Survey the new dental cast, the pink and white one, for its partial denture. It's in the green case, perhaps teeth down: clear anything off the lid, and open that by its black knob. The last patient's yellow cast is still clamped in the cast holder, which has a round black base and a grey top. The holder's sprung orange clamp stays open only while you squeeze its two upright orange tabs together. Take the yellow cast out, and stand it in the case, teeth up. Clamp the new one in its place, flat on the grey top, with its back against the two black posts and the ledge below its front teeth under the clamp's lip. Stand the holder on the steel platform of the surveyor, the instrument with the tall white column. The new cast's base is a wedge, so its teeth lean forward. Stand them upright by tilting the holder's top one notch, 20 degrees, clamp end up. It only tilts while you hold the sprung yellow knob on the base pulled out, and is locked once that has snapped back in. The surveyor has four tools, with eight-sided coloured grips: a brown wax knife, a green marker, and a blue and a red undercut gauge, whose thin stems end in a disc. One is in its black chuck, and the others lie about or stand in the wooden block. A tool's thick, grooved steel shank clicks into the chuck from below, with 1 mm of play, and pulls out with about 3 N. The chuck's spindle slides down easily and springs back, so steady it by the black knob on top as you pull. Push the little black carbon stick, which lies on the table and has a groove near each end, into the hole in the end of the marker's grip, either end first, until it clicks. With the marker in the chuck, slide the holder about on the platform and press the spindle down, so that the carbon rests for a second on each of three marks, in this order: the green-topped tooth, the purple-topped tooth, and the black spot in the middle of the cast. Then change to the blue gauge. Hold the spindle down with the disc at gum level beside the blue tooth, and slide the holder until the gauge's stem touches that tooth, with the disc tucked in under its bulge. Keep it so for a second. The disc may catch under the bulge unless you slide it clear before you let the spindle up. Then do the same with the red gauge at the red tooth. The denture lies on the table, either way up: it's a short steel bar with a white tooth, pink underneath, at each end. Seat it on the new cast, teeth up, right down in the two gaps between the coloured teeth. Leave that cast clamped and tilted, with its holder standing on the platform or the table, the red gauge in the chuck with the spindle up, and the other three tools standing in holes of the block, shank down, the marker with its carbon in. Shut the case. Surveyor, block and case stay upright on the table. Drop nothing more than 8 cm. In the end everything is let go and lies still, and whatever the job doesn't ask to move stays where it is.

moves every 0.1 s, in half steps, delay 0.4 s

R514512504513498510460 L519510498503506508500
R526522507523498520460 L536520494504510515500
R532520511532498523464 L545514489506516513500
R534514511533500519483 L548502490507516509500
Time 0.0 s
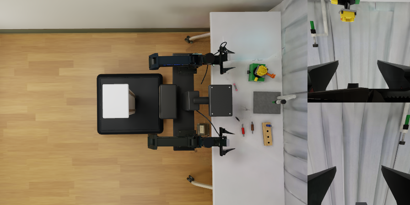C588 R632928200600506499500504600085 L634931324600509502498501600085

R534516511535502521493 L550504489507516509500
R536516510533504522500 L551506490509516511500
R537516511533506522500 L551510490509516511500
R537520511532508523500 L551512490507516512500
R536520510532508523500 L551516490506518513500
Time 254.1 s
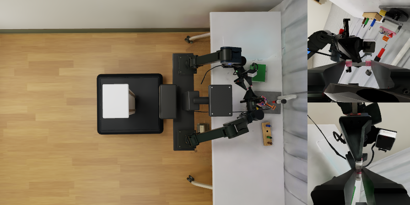C588 R661950285490507599548413511009 L662950282548507413576547545055

hold
hold
hold
R502500499500500500514
R502500499500500500505
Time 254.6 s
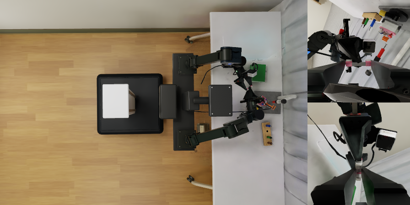C588 R661950285489507599548413511008 L662950282548507413576547546055

hold
R497498502
R497498502
R497498502
hold
R501500504494510499500
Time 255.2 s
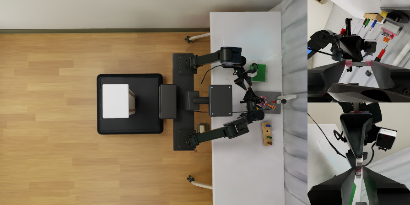C588 R661950284490507599548413511014 L661950282547507412575549544055

R504500505489522496500
R504500502492518496500
R504502499496508498500
R502504499497502500487
R502502499499500498487
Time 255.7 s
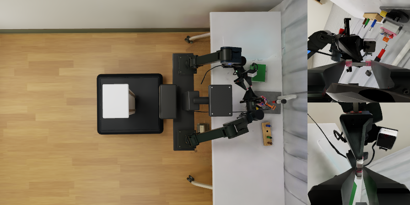C588 R661950285493509599549413511013 L662950282547507412576548545055

R500500500499500498492
R500500500499500498493
R502500499500500500493
hold
hold
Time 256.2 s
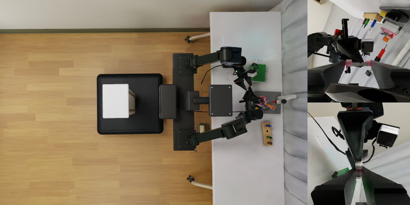C588 R661950285499512599549413511008 L662950282547507412576547545055

hold
hold
L500500500500500500520
L500500500500500500520
L500500500500500500514
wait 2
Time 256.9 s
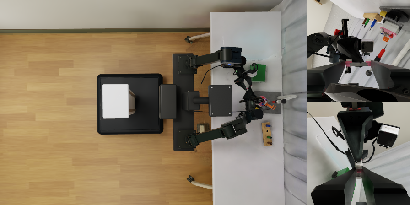C588 R662950285499512599549413511008 L662950282548507412576547545057

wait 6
L489498519
L480498536
L478498553505494496500
L481498556509488495500
R506504495495504484493 L486500560512480493500
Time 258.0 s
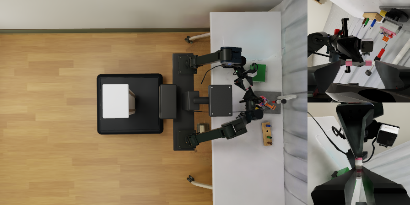C588 R662950285499512599549413511008 L662950283548507413575547545074

R513508490489506470493 L490502562517476492500
R517510486484508461493 L496502565519472492500
R519512482483506460493 L497502567519470492500
R518512483482504461493 L496504565521470494500
R518512483482504461493 L496502565522470495500
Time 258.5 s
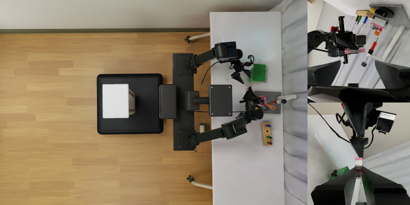C588 R662951285500514599544411512008 L658948296557509418572542555074

R519508485480502459493 L498504540514482499500
R520508484478500459493 L498508514506494501500
R520508484476500460493 L498508501
R519508482476498460493 L498506501
R518510483477496462493 L498504501
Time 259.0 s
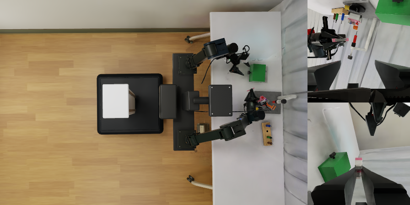C588 R666954281510525596518404523008 L657947310575516436559527576074

R519508482476494463493
R518508483474494464493
R518506483473492463493
R518508483474490464493
R518508483473490466493
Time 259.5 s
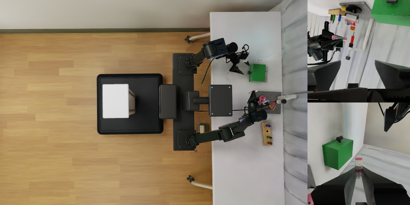C588 R671956278518537591489409539008 L657947311576517438558526577074

R518508483471488467493
R518506483471486467493
R515506483471484470493
R515510483472484471493
R515510483470482472493
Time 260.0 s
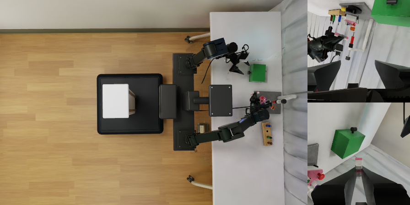C588 R675959275523549584464424555008 L657948312576517438558526577074

R515512483470482472493
R513514482470480475493
R512516483468478477493
R512514483468476479493
R513514482468476479493
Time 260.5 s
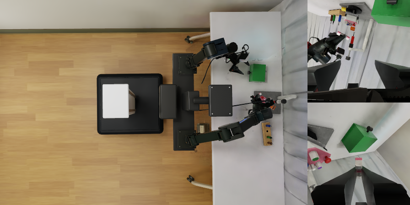C588 R679960272527561575441449562008 L657948311576517437558526577074

R519518482466478483493
R526522482463480486493
R528524483465486492493
R523522484469490497493
R517518486476494499493
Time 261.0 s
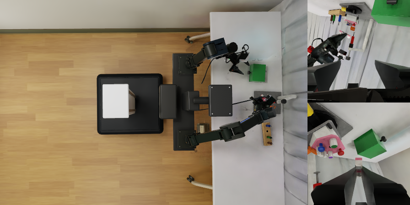C588 R684962268528572564424476560008 L657948311576517437558526577074

R513516487481496502493
R508516491487496503493
R503518495491496502493
R502518496491496502493
R503516498493498501493
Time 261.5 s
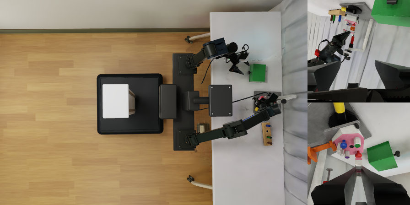C588 R692966265529583548418495557008 L657948311576517437558526577074

R502514496494498502493
R500512497
R499506498
R497504500
R496502498
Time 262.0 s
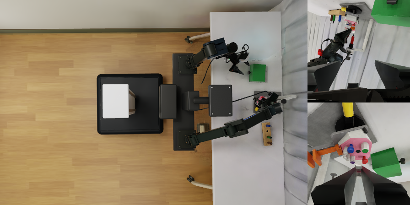C588 R694969264528586543417500555008 L657948311576517437558526577074

R496502498
R496502498
R496502498
hold
hold
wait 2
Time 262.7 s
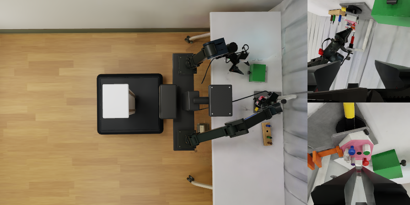C588 R694970264527587542416500555008 L657948311576517437558526577074

R500504500
R500506500503500498493
R501508502505500496493
R501506502506500495492
R502502503506500495492
R501504504
R501506504
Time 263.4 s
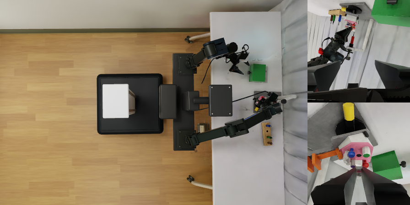C588 R694972263527587542416499555008 L657948311576517437558526577074

R501510504
R500506503
R500512503
R498514501
R498512501
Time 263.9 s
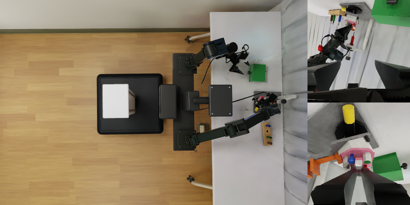C588 R694974263529585544416500554008 L657948311576517437558526577074

R498506501
R498504501
R498504501
R498504501
R498504501
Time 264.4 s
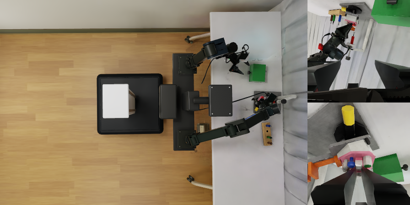C588 R694976264529585545416500554008 L657948311576517437558526577074

R498504501
R497504500
R497504500
hold
R499504498
hold
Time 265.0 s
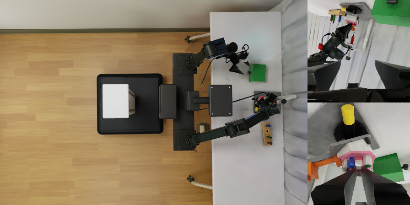C588 R694976264529584545416500555009 L657948311576517437558526577074

hold
hold
R499502498498500501514
R497502500498500501506
hold
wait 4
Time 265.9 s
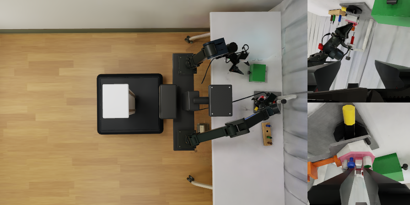C588 R694976264529584545416500554015 L657948311576517437558526577074

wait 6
R499494498
R500486500
R499476498
R500466497
R502452496
R503442495
R512448498504500492500
R517460502505498491500
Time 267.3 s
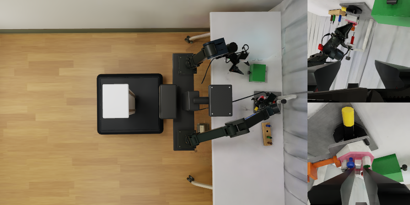C588 R693975264528586544416499555014 L657948311576517437558526577074

R517472502504498492500
R515472503504500492500
R517474505505500491500
R517476505505500491500
R512478503505500493500
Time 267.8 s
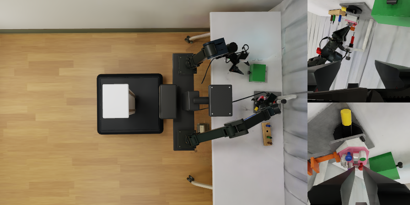C588 R691971263526587542416498555014 L657948311576517437558526577074

R507484502
R504492502
R502494503
R501496502
hold
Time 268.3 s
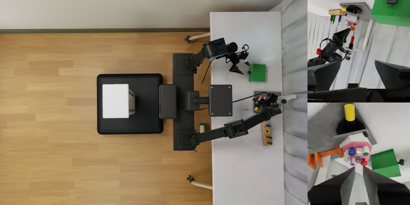C588 R693969263528586543416500555014 L657948311576517437558526577074

hold
hold
hold
R481488489
R461478477
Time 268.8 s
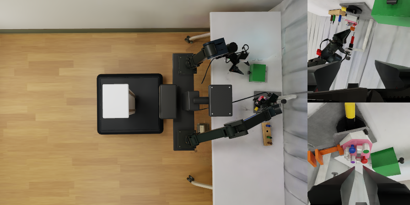C588 R693968263529585544416500555014 L657948311576517437558526577074

R472482484
R473486486
R466492483
R466488483
R484490490
R484496492
R480498491
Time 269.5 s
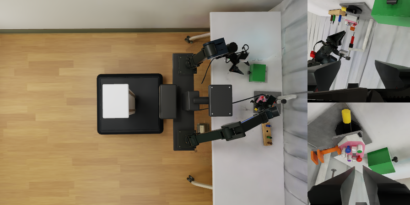C588 R687964259529585544416500555014 L657948311576517437558526577074

R481494489
R485494491
R485496491
R484498492
R484498492
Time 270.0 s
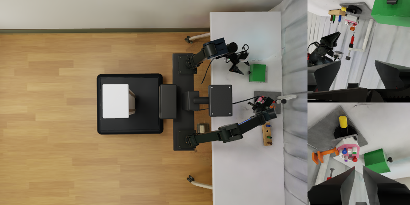C588 R682961257529585545416500555014 L657948311576517437558526577074

R488498494
R495502497
R496504498
R496504498
R496504498
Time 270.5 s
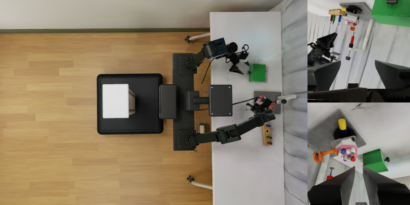C588 R679959255529585545416500555014 L657948311576517437558526577074

R497504500
R497502500
hold
hold
hold
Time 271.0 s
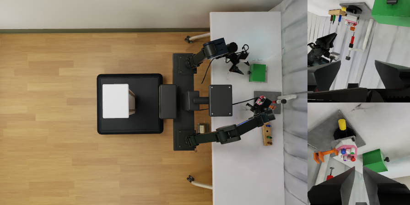C588 R679959255529585545416500555014 L657948311576517437558526577074

hold
hold
hold
hold
hold
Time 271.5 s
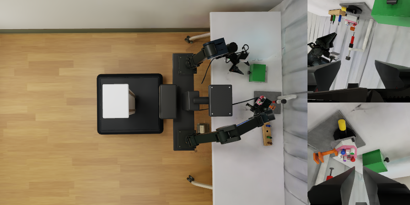C588 R679959255529585545416500555014 L657948311576517437558526577074

hold
hold
hold
hold
hold
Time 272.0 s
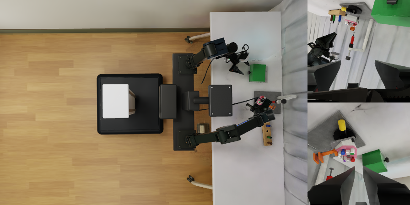C588 R679959255529585544416500555014 L657948311576517437558526577074

done
